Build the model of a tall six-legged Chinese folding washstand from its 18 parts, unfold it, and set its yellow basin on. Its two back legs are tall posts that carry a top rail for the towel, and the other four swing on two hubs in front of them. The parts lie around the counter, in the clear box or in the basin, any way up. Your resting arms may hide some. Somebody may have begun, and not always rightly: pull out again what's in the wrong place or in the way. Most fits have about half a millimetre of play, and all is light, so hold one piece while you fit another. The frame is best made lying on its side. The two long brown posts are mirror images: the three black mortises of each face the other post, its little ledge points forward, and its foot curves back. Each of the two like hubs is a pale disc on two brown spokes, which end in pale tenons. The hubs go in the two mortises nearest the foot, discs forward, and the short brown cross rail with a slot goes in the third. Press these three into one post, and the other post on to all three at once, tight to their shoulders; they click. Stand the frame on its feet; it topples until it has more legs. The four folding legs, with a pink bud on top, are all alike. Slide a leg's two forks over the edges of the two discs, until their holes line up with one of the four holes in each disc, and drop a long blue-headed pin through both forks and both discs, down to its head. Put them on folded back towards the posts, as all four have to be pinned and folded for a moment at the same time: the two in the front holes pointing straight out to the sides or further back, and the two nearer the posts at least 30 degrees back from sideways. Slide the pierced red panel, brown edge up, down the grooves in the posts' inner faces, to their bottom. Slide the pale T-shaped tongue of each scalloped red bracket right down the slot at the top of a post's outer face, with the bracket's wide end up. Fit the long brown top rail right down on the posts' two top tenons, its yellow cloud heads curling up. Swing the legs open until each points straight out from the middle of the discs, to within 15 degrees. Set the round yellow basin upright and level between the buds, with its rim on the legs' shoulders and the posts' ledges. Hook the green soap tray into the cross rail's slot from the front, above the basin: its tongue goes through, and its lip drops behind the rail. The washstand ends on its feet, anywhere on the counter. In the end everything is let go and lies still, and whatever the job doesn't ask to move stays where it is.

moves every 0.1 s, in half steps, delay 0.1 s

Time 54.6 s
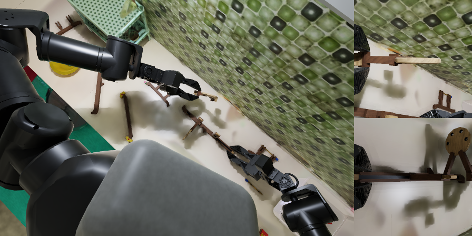C581 R558712245448571548568501573016e590605152 L525685302579560486465526410023e398605311

L496430480560534509490
L496458477560538512490
L495476476560540514490
L494486468556542515490
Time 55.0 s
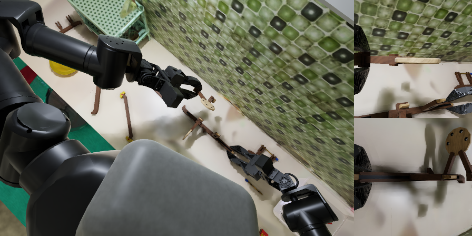C581 R558712245448571548568501573016e590605152 L523674301571571497442556441023e397600313

L494488466553542518490
L491492471552544521490
L494490468551546522490e536510517
L491494471551548525490e540504519
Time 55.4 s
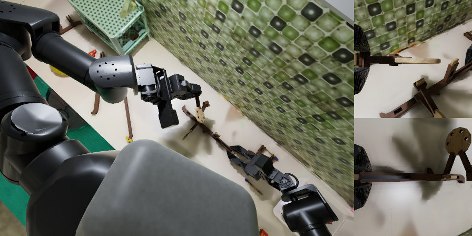C581 R558712245448571548568501573016e590605152 L520672297560579508422561487023e402603315

L491494471551550525490
L489508475549550529490
L488520476549548532490
L490538477547544530490
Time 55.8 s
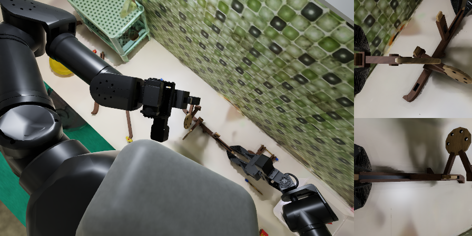C581 R558712245448571548568501573016e590605152 L517672292547586519415538537023e411606318

L489552472543540532490
L488558474531530526490
L493554477521524519490
L495544488513512512490
